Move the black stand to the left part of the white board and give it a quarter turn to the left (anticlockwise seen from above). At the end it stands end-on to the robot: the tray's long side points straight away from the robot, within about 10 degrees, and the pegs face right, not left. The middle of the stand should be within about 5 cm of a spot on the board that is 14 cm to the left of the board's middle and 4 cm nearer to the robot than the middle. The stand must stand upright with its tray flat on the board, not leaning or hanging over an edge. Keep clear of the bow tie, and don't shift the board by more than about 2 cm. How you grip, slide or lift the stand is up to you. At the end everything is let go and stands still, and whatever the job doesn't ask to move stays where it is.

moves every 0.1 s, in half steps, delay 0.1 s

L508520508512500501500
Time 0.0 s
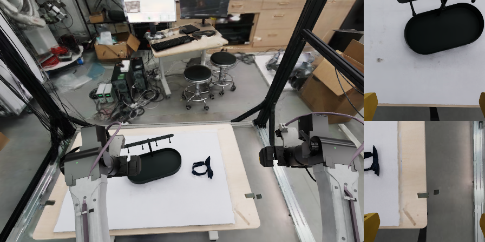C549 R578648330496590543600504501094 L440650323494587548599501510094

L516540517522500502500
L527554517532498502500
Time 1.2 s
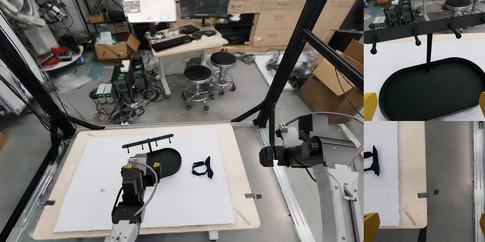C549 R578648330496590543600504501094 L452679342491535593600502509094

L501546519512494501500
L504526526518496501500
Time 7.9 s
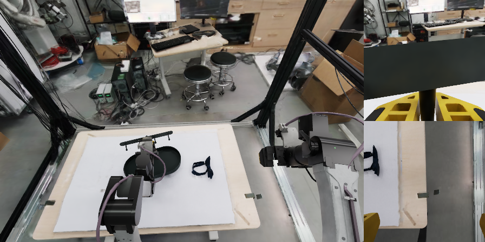C549 R578648330496590543600504501094 L449687378485501599599501515012

L408490464502444499490
L401492460502440499490
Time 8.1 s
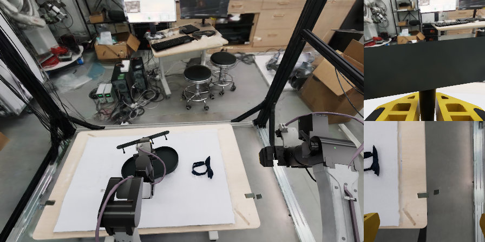C549 R578648330496590543600504501094 L445686376475500597597502525012

L398496455501438498490
L395500452499436498490
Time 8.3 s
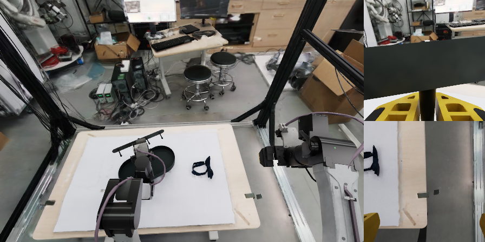C549 R578648330496590543600504501094 L439685373463500593593502537012

L396500448499436498490
L399502445499436498490
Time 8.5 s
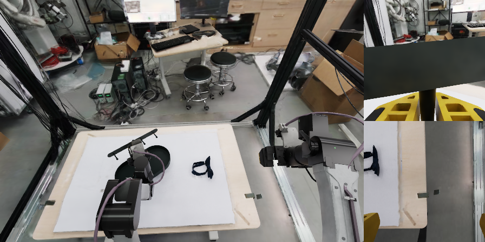C549 R578648330496590543600504501094 L433685370450499587587502550012

L402504441499436498490
L406506441499438498490
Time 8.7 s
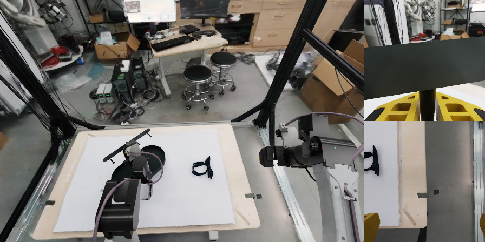C549 R578648330496590543600504501094 L426684367438499579579502562012

L409504437499438498490
L411504438501438498490
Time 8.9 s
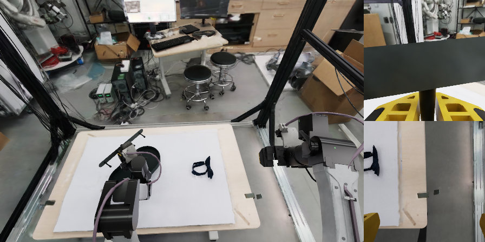C549 R578648330496590543600504501094 L420685363428499569569503572012

L415504439501436498490
L419504440501436498490
